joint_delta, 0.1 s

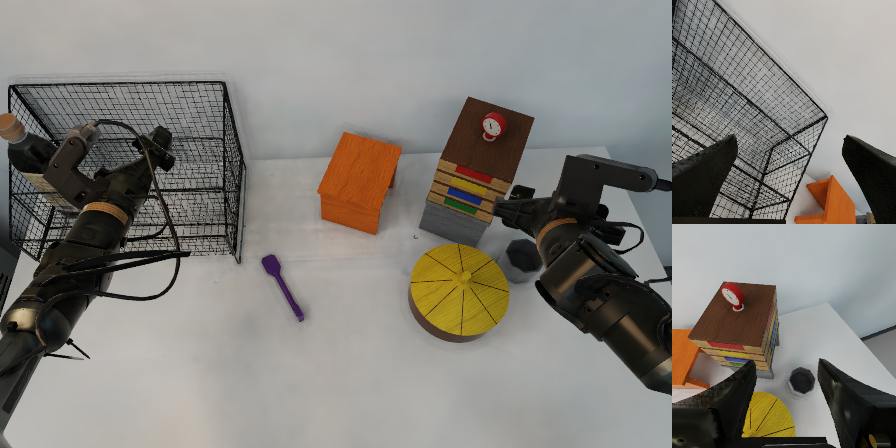R joints 24 69 -56 -50 49 68, 346 -281 272, 75 -28 -60, -35 -94 1, 61. L joints -1 86 -52 17 -14 -63, 463 274 254, 95 -7 -31, 16 -73 66, 99. Camera 25 15 792, 50 -3 -87, -5 -100 0

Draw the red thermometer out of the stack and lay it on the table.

R557669361361588672499 L421511562477349376501
